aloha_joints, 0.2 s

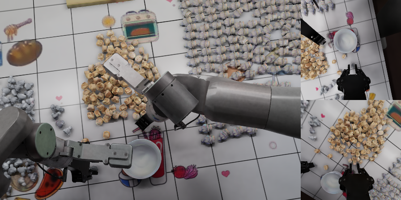R joints 50 12 -81 -84 110 53 -60, 373 40 20, 18 15 -97, 61 -79 -1, 21. L joints -25 61 55 -113 8 28 -67, 273 185 31, -7 -30 -95, -98 21 0, 20. Camera 118 75 894, 32 -5 -95, -16 -99 0
[-0.433, 1.062, 0.952, -1.968, 0.133, 0.493, -1.163, 0.29, 0.874, 0.207, -1.422, -1.464, 1.917, 0.917, -1.052, 0.31]

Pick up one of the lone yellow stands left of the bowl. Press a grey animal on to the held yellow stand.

[-0.474, 1.066, 1.024, -1.948, 0.105, 0.486, -1.118, 0.29, 0.874, 0.201, -1.428, -1.446, 1.897, 0.915, -1.032, 0.30]
